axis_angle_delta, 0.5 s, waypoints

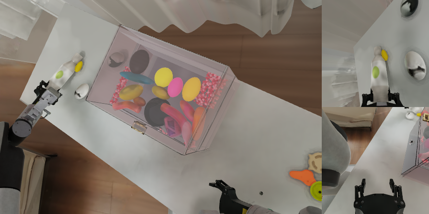R 129 -69 122, 4 78 -63, 100 -5 1, 68. L 456 586 61, 73 14 -67, -52 -51 -68, 36. Camera 300 -198 847, 10 38 -92, 5 -93 -37

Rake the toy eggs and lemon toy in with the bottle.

right position: 0.0 0.0 0.0; rotation: -0.25 0.80 0.54 0.1; gripper: 6.9
left position: -1.7 -2.6 0.0; rotation: 0.55 -0.28 -0.79 0.2; gripper: 0.0
